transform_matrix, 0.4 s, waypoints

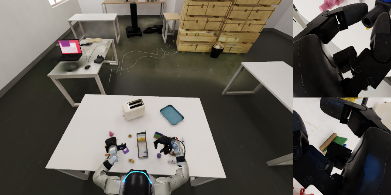R 251 -133 133, -41 34 -85, 52 85 9, 31, tips 4 66 131, 3 104 127, -40 44 61. L 285 227 72, -2 0 -100, -97 -25 2, 16, tips -1 -76 129, -2 -97 132, -41 -42 56. Camera -64 -54 1088, 67 3 -74, 4 -100 0
right matrix: -0.746 0.524 -0.412 0.251 0.408 0.848 0.340 -0.133 0.527 0.085 -0.845 0.133; gripper: 0.031; thumb: 0.004 0.066 0.131; index: 0.003 0.104 0.127; middle: -0.040 0.044 0.061
left matrix: 0.246 -0.969 -0.019 0.285 -0.969 -0.246 -0.003 0.227 -0.002 0.019 -1.000 0.072; gripper: 0.016; thumb: -0.001 -0.076 0.129; index: -0.002 -0.097 0.132; middle: -0.041 -0.042 0.056

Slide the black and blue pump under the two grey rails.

right matrix: -0.314 0.678 -0.665 0.273 0.264 0.735 0.625 -0.108 0.912 0.021 -0.410 0.145; gripper: 0.073; thumb: 0.002 0.053 0.133; index: 0.000 0.115 0.129
left matrix: -0.379 -0.925 0.011 0.270 -0.925 0.379 0.002 0.147 -0.006 -0.009 -1.000 0.104; gripper: 0.000
